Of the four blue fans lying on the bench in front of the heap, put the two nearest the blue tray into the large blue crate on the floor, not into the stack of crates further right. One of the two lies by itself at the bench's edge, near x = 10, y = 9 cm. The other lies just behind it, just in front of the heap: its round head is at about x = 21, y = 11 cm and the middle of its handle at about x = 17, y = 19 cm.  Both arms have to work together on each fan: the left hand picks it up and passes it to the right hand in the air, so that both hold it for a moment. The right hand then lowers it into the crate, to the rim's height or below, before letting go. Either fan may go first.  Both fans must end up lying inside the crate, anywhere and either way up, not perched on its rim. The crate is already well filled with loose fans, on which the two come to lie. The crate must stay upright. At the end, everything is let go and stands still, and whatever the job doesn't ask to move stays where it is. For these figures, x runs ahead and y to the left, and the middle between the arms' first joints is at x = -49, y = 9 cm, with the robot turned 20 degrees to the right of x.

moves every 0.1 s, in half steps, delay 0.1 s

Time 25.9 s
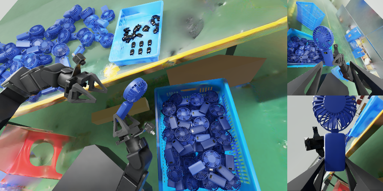C559 R442623297462472588530586541047e428666190 L433597305583538459491437423071e319595337

R578586467444520478490 L439460539
R583596471446520478490 L453462532e458500501
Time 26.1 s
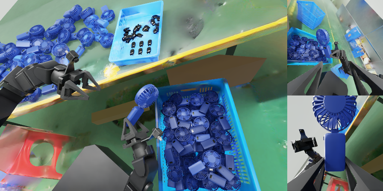C559 R450632294468494595540590519047e433663183 L428595308582539459492436424071e314594338

R581602475445518480490 L465470524e472508499
R579612480445518482490 L484484511
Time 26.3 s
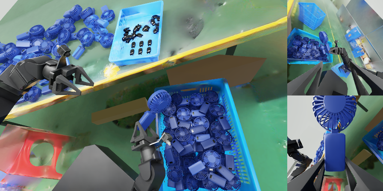C559 R458640291476514596548588499047e439659178 L424590311583539459492437423071e310594338

R582614484446518483490 L490504509
R584606487448518484490 L491506509
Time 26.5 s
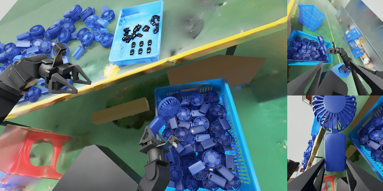C559 R466653288484536592553582478047e443656176 L423589310583538459491437423071e310594338

R586606488448518484490 L491506509
R581612485448518484490e533478530 L491506509e496514498
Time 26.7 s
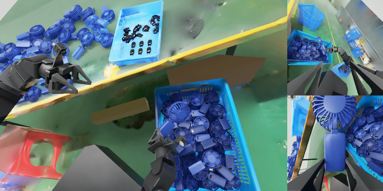C559 R474663287493553585556572460047e448653176 L423589310583538459491437423071e310595338

R579618485448518484490e526482540 L491506509e496516498
R569620487451520487490 L498500505
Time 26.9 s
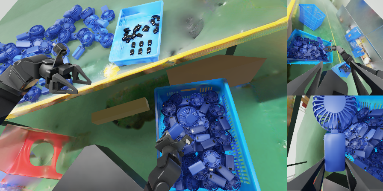C559 R483674285503568573558559443047e451650179 L423590311583539460492437423071e310596338

R565622487449518486490 L498496504
R559626485447518485490
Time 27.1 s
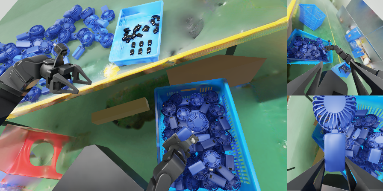C559 R491685282513580559557543430047e454648184 L422590311583539460492437423071e309597338

R549632489447520487490
R532632492454518491490
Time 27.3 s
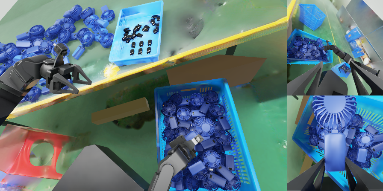C559 R498697280523588542554525420047e456646191 L422590311583539460492437423071e309597338

R525630487458516492490
R520618480469512497490 Le505512498
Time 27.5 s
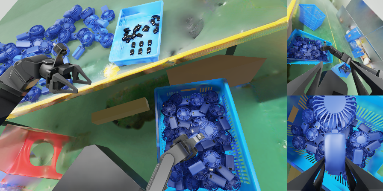C559 R502709280529592528550510414047e455646200 L422590311583539460492437423071e309597338

R513604480482508501490 Le505514498
R507584479488506501490 L502502495
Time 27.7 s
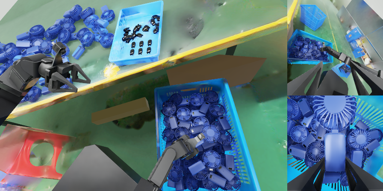C559 R504717279531593521548503412047e454645207 L422589312583539461493438422071e309597338

R499566487492504503490 L503504493
R493542495 L502502495
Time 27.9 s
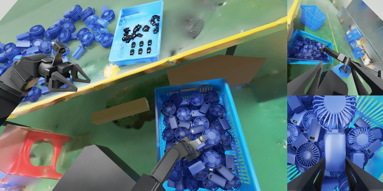C559 R506726277532593517547500412047e453644213 L422589313583539461493437423071e309598338

R490526498 L502502496
R493510506499502502526 L502502496
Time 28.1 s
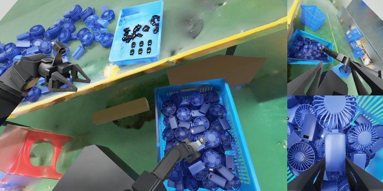C559 R506730275532594515547498412047e453644216 L422590313583539461493437423071e309598338

R492502514501500503526 L502500496
R489500515502500501523 L502498496
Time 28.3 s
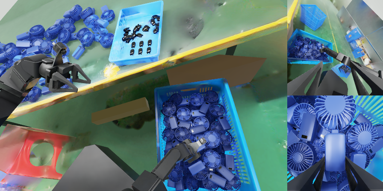C559 R506730275532594515547499412057e453643216 L422590313583539461493437423071e309598338

R489506506501502503506 L502498496
R484510506
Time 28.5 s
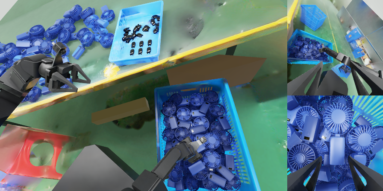C559 R506730276532593516547499412071e453643217 L422590313583539461493437423071e309598338

R486510502
R488508503
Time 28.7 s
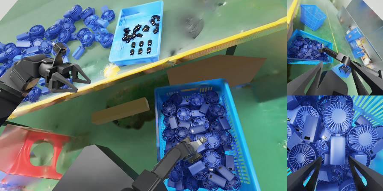C559 R506730277532593516547499411072e453643217 L422590312583539461493437423071e309598338

R491488500
R493468497
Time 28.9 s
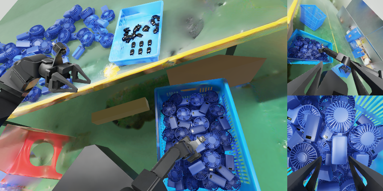C559 R505730277531594515546499411072e452643217 L422590312583539461493437423071e309598338

R488422501503496497500
R493394477
